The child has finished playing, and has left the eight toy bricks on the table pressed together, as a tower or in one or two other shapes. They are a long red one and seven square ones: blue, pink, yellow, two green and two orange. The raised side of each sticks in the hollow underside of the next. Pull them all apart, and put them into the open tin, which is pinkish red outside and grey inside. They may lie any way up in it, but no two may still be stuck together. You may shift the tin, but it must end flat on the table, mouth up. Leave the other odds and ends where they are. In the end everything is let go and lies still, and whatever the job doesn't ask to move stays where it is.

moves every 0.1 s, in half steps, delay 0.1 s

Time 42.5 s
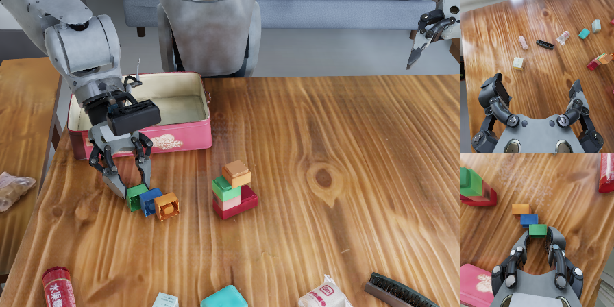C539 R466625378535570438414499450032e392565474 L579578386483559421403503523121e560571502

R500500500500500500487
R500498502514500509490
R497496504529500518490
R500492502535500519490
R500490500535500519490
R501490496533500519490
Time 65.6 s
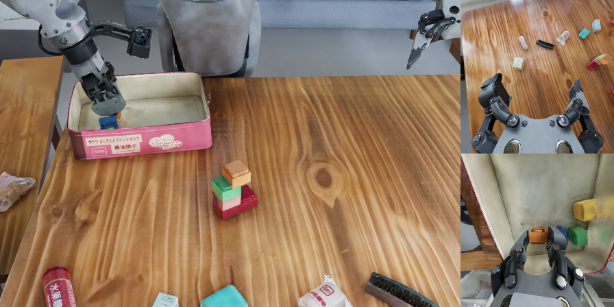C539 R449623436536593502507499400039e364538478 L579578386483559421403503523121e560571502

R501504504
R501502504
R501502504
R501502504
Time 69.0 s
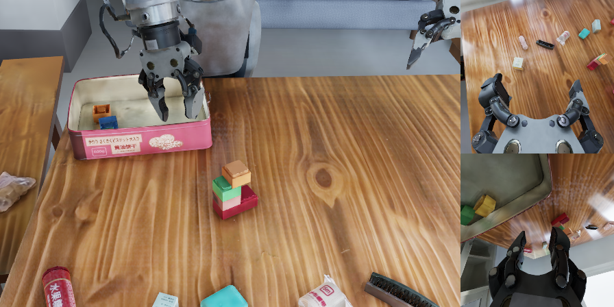C539 R484607404519594471596476485048e397520430 L579578386483559421403503523121e560571502

R532500464482468511500e562430466
R529496457477466512500
R533500460480466510500
R532502462482468511500e567448483
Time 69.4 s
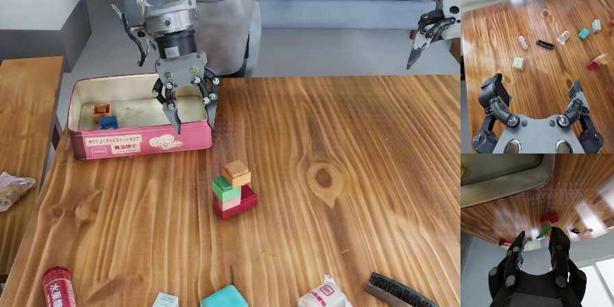C539 R490608397521591464598482512048e408510424 L579578386483559421403503523121e560571502

R530502463482470511500e566448487
R518498473486480507500
R515498478489484506500
R515500478489484506500
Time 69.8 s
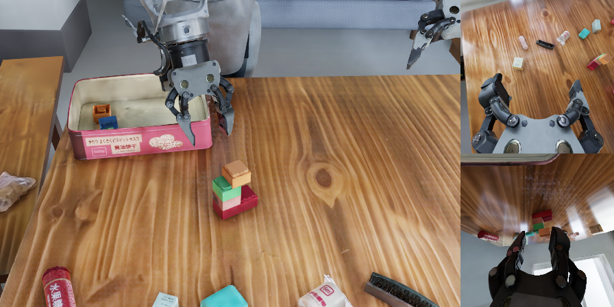C539 R495609392523588459595489531048e418503422 L579578386483559421403503523121e560571502

R517500479491484504500e537474497
R514500482493486503500e535474499
R506496483493492505500
R507496487491490504500
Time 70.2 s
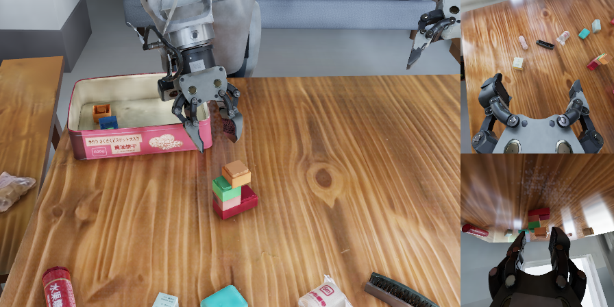C539 R498610389526587457591493541048e424500422 L579578386483559421403503523121e560571502

R511498486491484504500
R511498486491482506500
R508496483489486506500
R504498491493492503500
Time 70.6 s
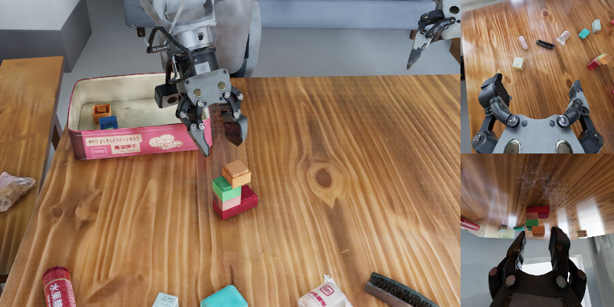C539 R500610387527585455586499551048e427499422 L579578386483559421403503523121e560571502

R501498494
R501496494
R501496494
R501496494
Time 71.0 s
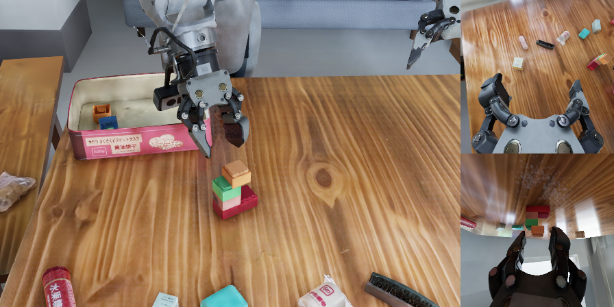C539 R500610387528585454585500553048e428498422 L579578386483559421403503523121e560571502

R501496496
hold
hold
hold
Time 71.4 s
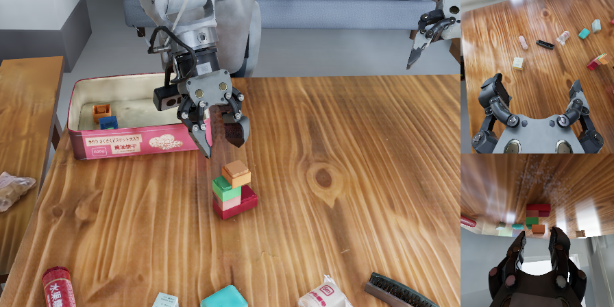C539 R500610386528584454585501552048e429498422 L579578386483559421403503523121e560571502

hold
R509506487
R518514473
R519518469
R516518473500502500500
R509512486500502500471
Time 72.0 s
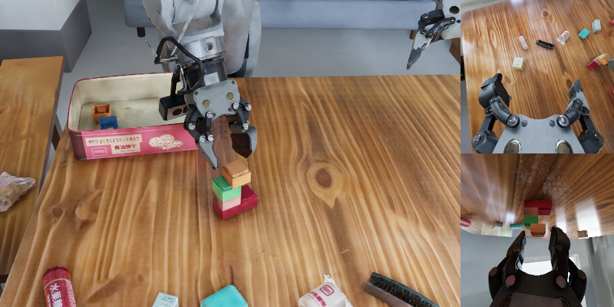C539 R503611381528584454585501552048e432500422 L579578386483559421403503523121e560571502

R502508498500500500471
R499506504502500500482
R500504502502500500489
R497504504502500500489
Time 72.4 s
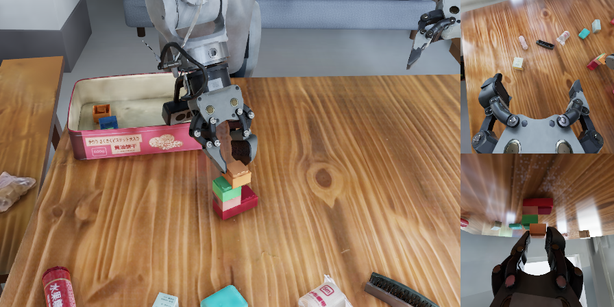C539 R504612379528584453585501552031e433501422 L579578386483559421403503523121e560571502

R497504504500500500489
R493480507505506503490
R486456507509514506490
R487458502513522507490
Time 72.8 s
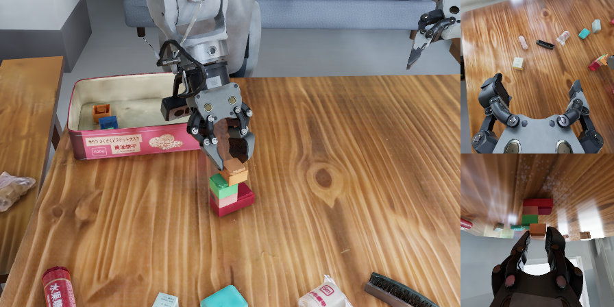C539 R502611381524586455587501549031e433500422 L579578386483559421403503523121e560571502

R486476499517526506490
R487490502519528506490
R490490500521530506490
R494492501522530504490
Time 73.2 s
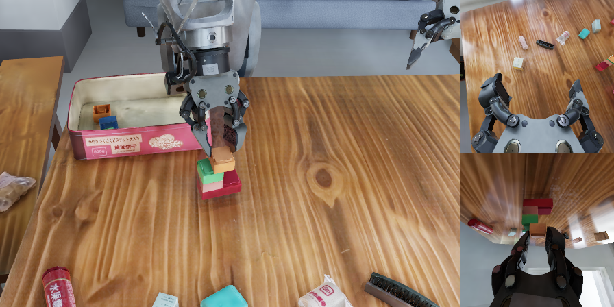C539 R498607382511593465595501531031e433497422 L579578386483559421403503523121e560571502

R494494501520530504490
R491498502522528502490e527492506
R493498503522528500490e531490506
R487494493518528504490
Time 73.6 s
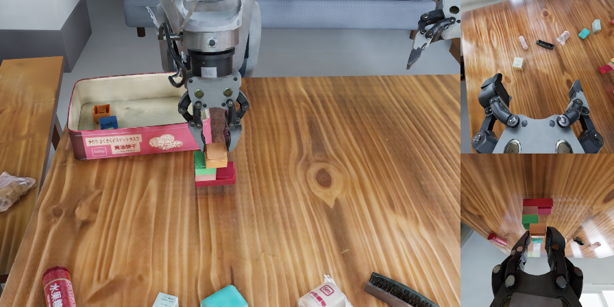C539 R497607385503598481599499510031e437497423 L579578386483559421403503523121e560571502

R489496496520530502490
R490502500523530498490
R492504500521530496490e518508504
R492506500521530496490e518506504
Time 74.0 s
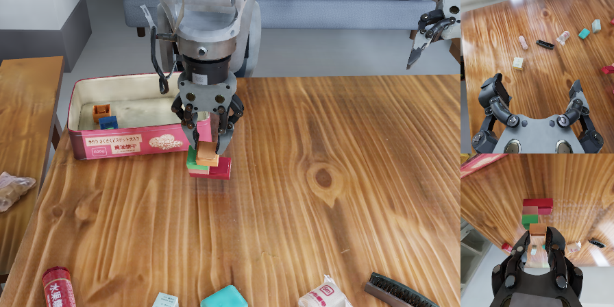C539 R494606385500600497599500488031e440499423 L579578386483559421403503523121e560571502

R486502497521528498490
R488504498522530494490
R490508500520530492490
R488510500520530492490e498518500
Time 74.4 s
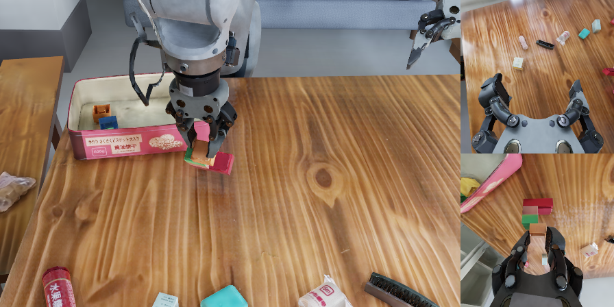C539 R493607386505599513595500468031e441501423 L579578386483559421403503523121e560571502

R489508502520532490490e500516500
R484510497518530491490
R485512501520530490490
R485516501519530488490
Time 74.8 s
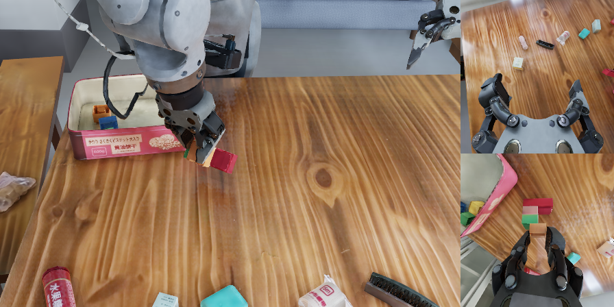C539 R491608386516595525585499448031e440506423 L579578386483559421403503523121e560571502

R489516502519530486490
R489516502518532483490e482522498
R490518500518532483490e480518500
R478522500515528487490
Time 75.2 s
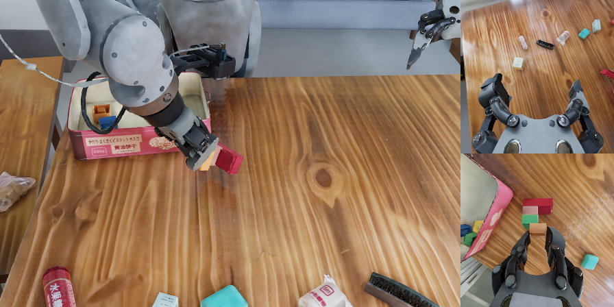C539 R491610387534588533572498430031e435511422 L579578386483559421403503523121e560571502

R485522501515530485490
R487520503516532483490
R489520504514532480490
R487522503512530480490
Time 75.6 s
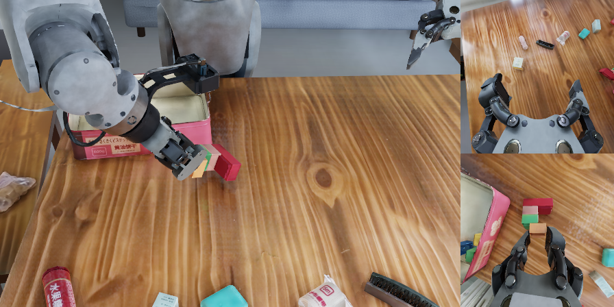C539 R489614387551580533555499417031e428516423 L579578386483559421403503523121e560571502

R489522504513530478490e466522505
R489522504511530478490e466522507
R482528507510528482490
R484526507510530480490
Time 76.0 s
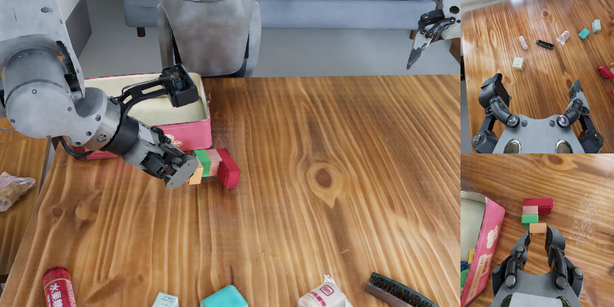C539 R487618387569568525536498407031e420521424 L579578386483559421403503523121e560571502

R489524506509532477490
R489520504506526481490
R491516504505520485490
R496512501502512492490
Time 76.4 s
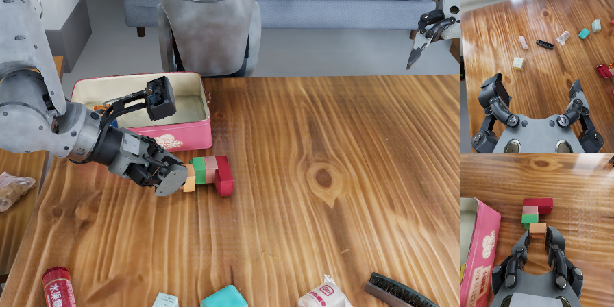C539 R485622387582556513517499401031e413527426 L579578386483559421403503523121e560571502

R497512504
R500504500499500516490
R498498498496500532490
R496492499494498540490
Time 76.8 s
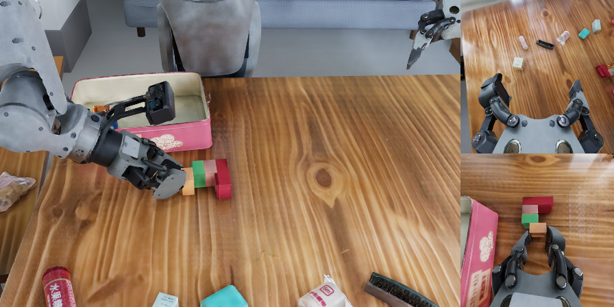C539 R485624387579561510513499401031e412525426 L579578386483559421403503523121e560571502

R496490501494500540490
R498490500494498540490
R500488502494498540490
R502488500494498540490
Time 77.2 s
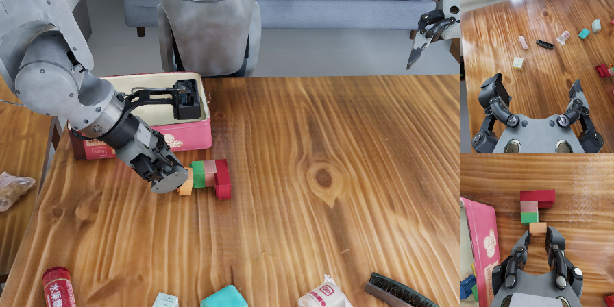C539 R484623387558581507513499401031e413513423 L579578386483559421403503523121e560571502

R504488501494498540490e532466492
R506490501494496540490e538476495
R508490502495498536490
R500486500495498536490
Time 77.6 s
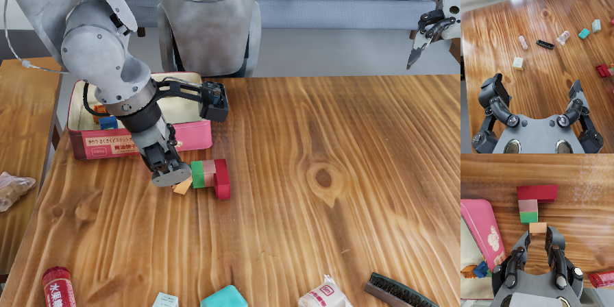C539 R483622387532595504513500401031e420506422 L579578386483559421403503523121e560571502

R492484500494498538490
R493462496496498522490
R495440497
R495424493
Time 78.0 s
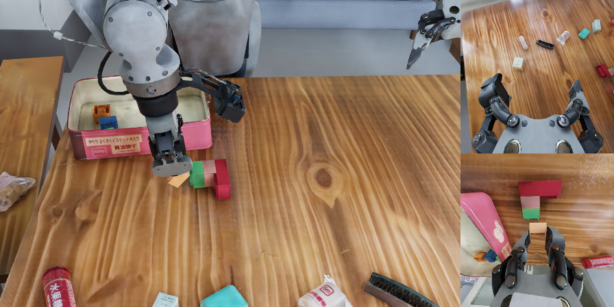C539 R482618388513599502514500401031e427500422 L579578386483559421403503523121e560571502

R501416494e466454507
R505446495e474476505
R505480497
hold
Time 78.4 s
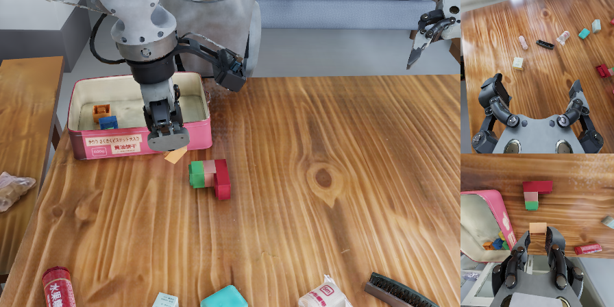C539 R481606387513599501514499401031e423493423 L579578386483559421403503523121e560571502

hold
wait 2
R500498522502500492490
R499498547503498484490
R498498561504498482490
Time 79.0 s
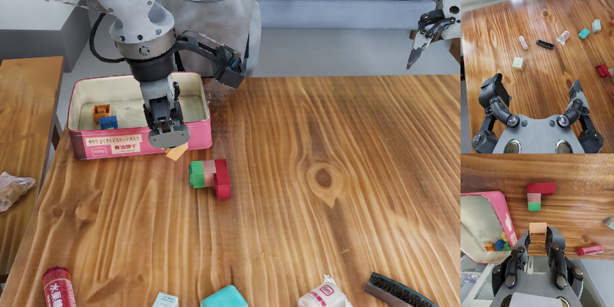C539 R482606390516599502515500401031e420493423 L579578386483559421403503523121e560571502

R497498563504500482490
R497498567504500482490
R495498566504500482490e434512515
R495498566504500482490e434518515
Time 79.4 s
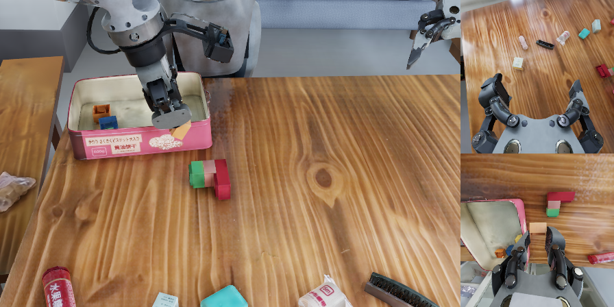C539 R482605403529596504515499401031e410492425 L579578386483559421403503523121e560571502

R499500567504500480490
R498500569504500480490
R496502571506500483490
R496504571506500483490
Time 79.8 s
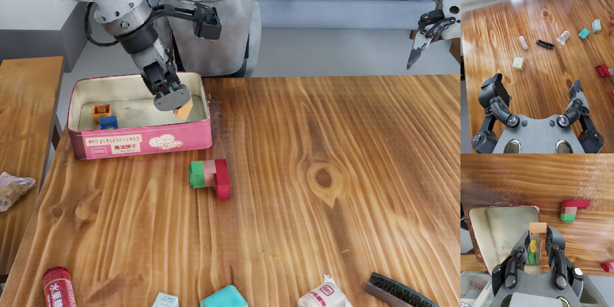C539 R482605415542591505516498401031e398494428 L579578386483559421403503523121e560571502

R496506569506500483490
R494514568506500483490e451538523
R494520568506500483490e452544523
R497530563506500483490
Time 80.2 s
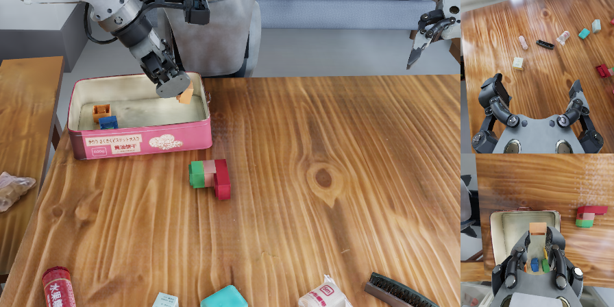C539 R482606428553585508517498401031e390499432 L579578386483559421403503523121e560571502

R497536556506500483490
R494528538504500491490
R495530525504500493490
R500530518502500490490
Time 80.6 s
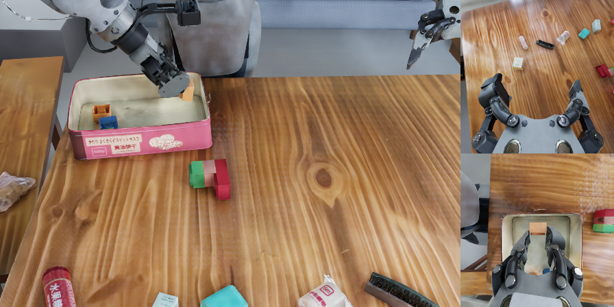C539 R482611437561578510517498402031e386506434 L579578386483559421403503523121e560571502

R494536519504502493490
R495530515503500495490
R496518509
R496514507503500496490e493518507
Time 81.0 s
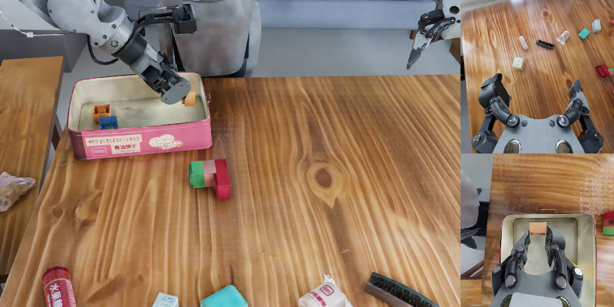C539 R482616440566575511517499401031e385511435 L579578386483559421403503523121e560571502

R498514508501500494490e492522509
R499518506501502494490
R501516506502500492490
R499514506502500492490
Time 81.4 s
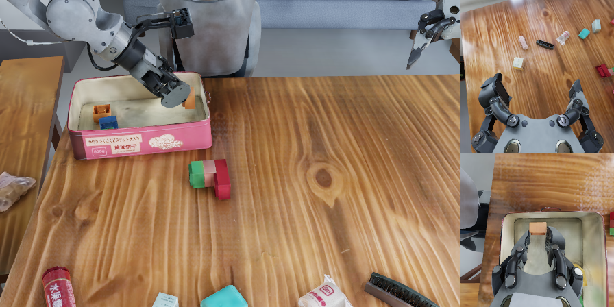C539 R482619441569572511517499402031e384514436 L579578386483559421403503523121e560571502

R497514505500500498514
R495512505502500500514
R497508504502500500510
R498506502
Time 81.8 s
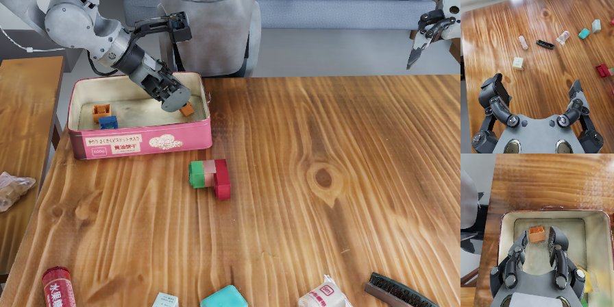C539 R481620442570570512517499402042e384516436 L579578386483559421403503523121e560571502

R500504502
hold
hold
hold
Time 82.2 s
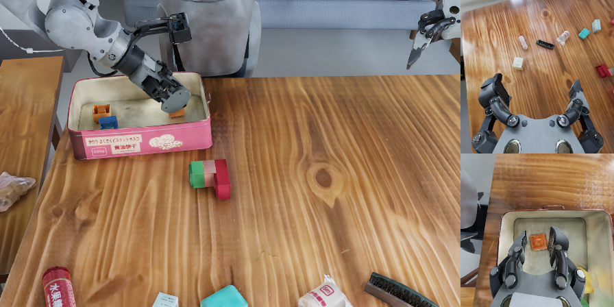C539 R481621442570570512517499402043e384516436 L579578386483559421403503523121e560571502

hold
R500468502
R500434502
R504430472
R506446448
R508470428e498488502
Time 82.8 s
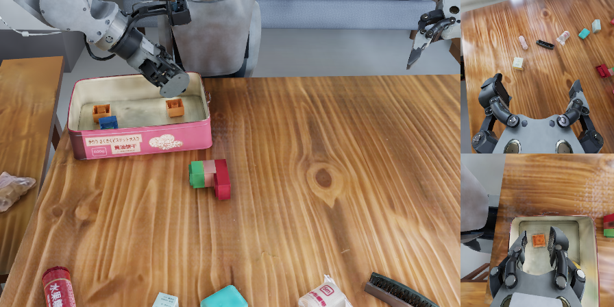C539 R482611441570570513518501402043e382511438 L579578386483559421403503523121e560571502

R510488420496502499500e505502495
R508498420
R511500427
R511498425498502502500
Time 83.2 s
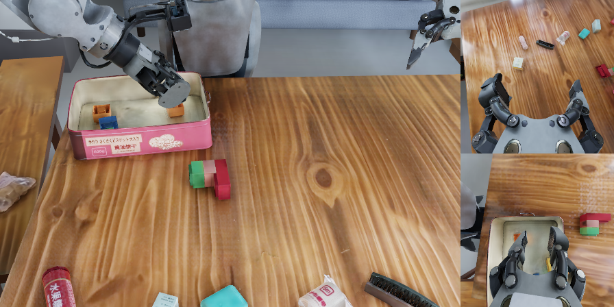C539 R483609426570570512517500401043e383510436 L579578386483559421403503523121e560571502

R511498425
R513498425498502500505e521514486
R513500425498502500505e523518488
R511502427
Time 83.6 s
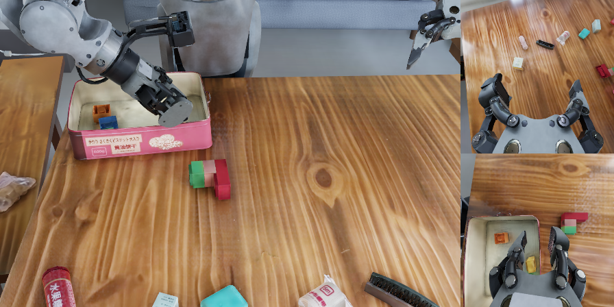C539 R485609412570571511516500401046e388511433 L579578386483559421403503523121e560571502

R512502429
R510500453
R507508465
R507514467500502498500
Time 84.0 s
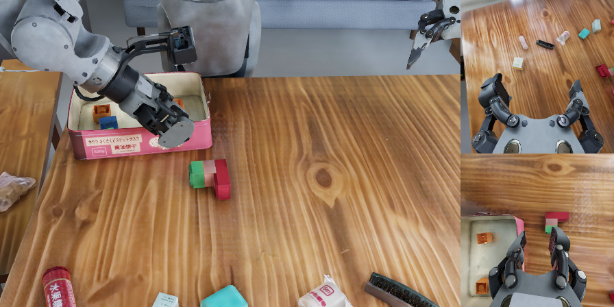C539 R486609400570570510515499401047e394513430 L579578386483559421403503523121e560571502

R505516464
R505514475
R506514483
R504514489
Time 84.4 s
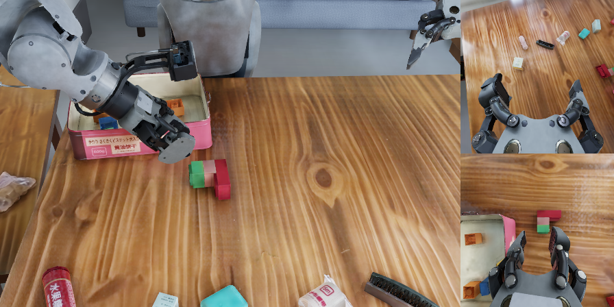C539 R487612394571570510514500401047e398516429 L579578386483559421403503523121e560571502

R504514493
R502512492
R501512494e502518502
R504512493e502518502
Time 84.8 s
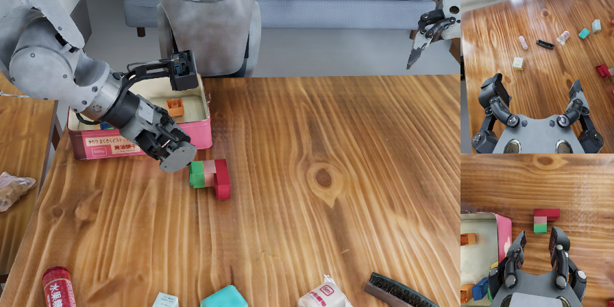C539 R487615393571570510514499401047e400518428 L579578386483559421403503523121e560571502

R501510494
R501506496
hold
hold
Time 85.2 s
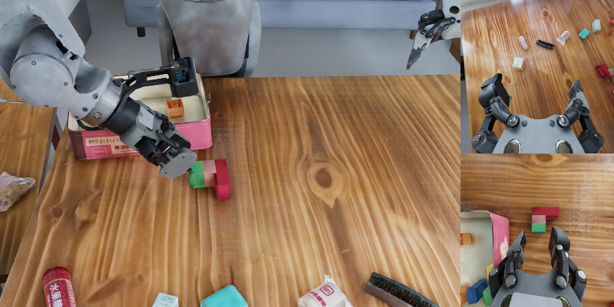C539 R487617392571570510514500401047e401521428 L579578386483559421403503523121e560571502

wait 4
R506516501
R512534500
R516544503
R516542503
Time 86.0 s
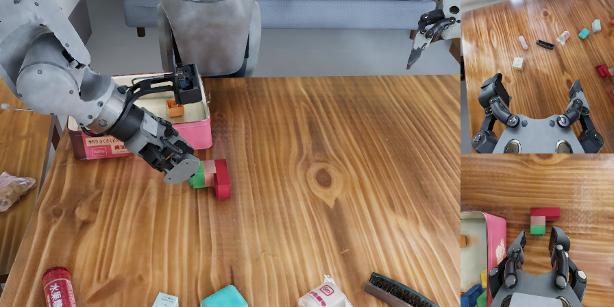C539 R489621392571570510514499401047e403523428 L579578386483559421403503523121e560571502

R509526504500500502471
R504510503500500502471
R500502500500500500482
R500500500500500500486
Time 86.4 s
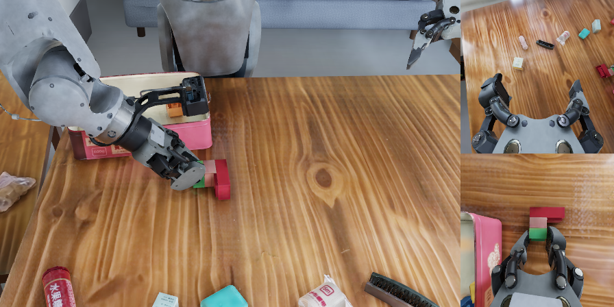C539 R491625392571570510514499401033e406526428 L579578386483559421403503523121e560571502

R498500500500500500486
R498500500500500500486
R496500499496500518490
R494498499495500534490
R494496501494498540490
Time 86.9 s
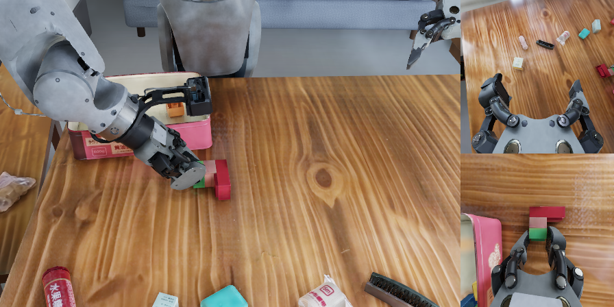C539 R491625392565576509514500401033e407524427 L579578386483559421403503523121e560571502

R496494501494498540490
R498494502494498540490e529478488
R500494500494496540490e537484489
R504492501494498538490
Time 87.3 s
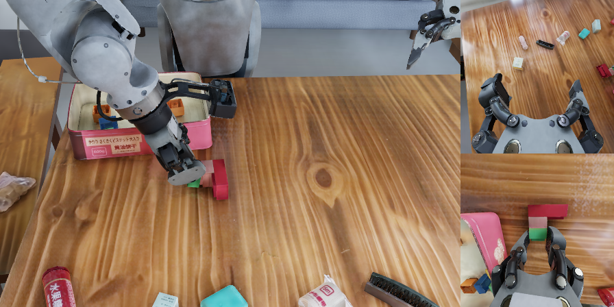C539 R489625392539592505514500401033e412518424 L579578386483559421403503523121e560571502

R504492501494498540490
R496488499494498538490
R490484498493498535490
R489460494494498521490
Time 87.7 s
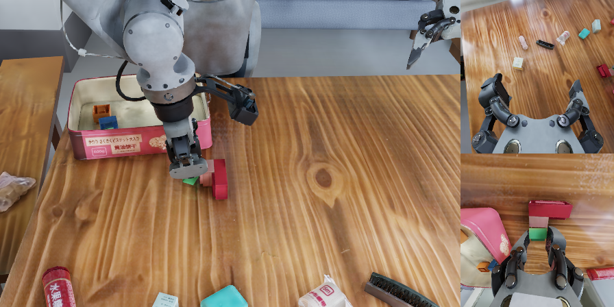C539 R487624392512599502514501401033e421514422 L579578386483559421403503523121e560571502

R495438495
R498422491e467464500
R501414494e465466501
R505446497
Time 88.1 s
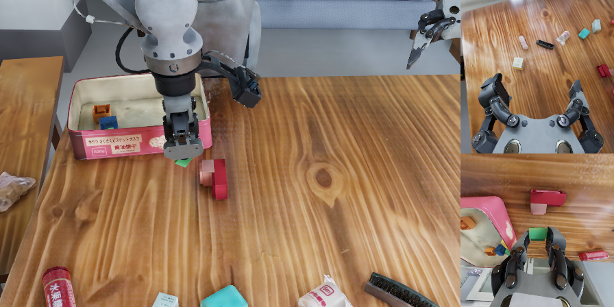C539 R485612392504600501515500401033e421508422 L579578386483559421403503523121e560571502

R503480495
hold
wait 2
R500498522502500488490
R499498547504500478490
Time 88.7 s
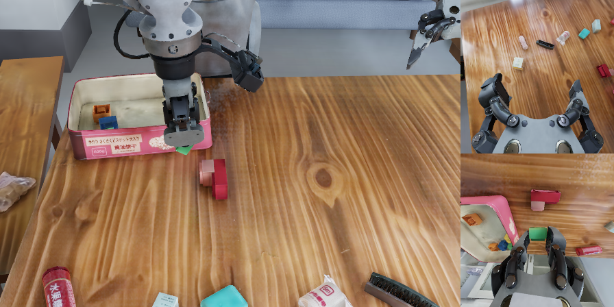C539 R486608392507600501515499401033e418506422 L579578386483559421403503523121e560571502

R492498558505500476490
R494496560505500475490
R494496562505500475490
R493498564503500474490e425524528
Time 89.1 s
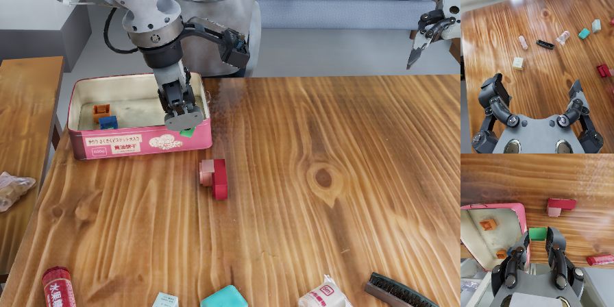C539 R486607404524597504516500401033e405507425 L579578386483559421403503523121e560571502

R492502568505500476490e426530532
R494502570507500475490
R495504566505500475490
R493510566505500475490
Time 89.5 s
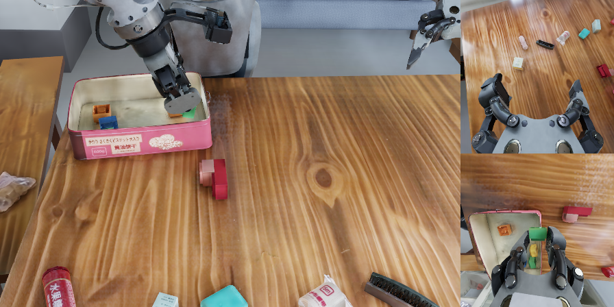C539 R486607416541591506517499401033e392511431 L579578386483559421403503523121e560571502

R492528558507500477490
R492542547506502479490
R492532529505502487490e479532522
R493534515504500489490e486532518
